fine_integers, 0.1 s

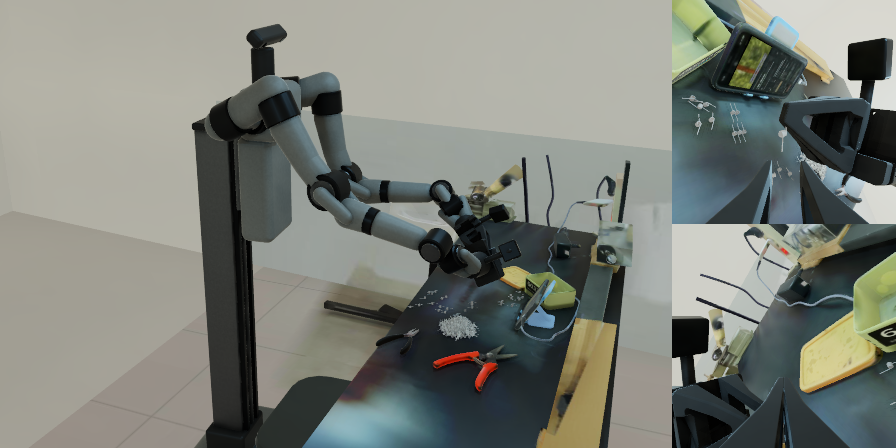R 663 -49 103, 41 90 -13, 48 -33 -81, 0. L 628 -15 98, 53 -81 -23, -39 -49 78, 17. Base. Camera 794 -1804 816, -28 90 -34, 95 30 0
66336,-4908,10304,-17513,-1651,-7660,0,62759,-1468,9800,18933,-533,8557,1723,0,0,0

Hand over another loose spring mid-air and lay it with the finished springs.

66330,-4908,10291,-17514,-1649,-7657,0,63026,-1898,9360,18973,-469,8586,1842,0,0,1
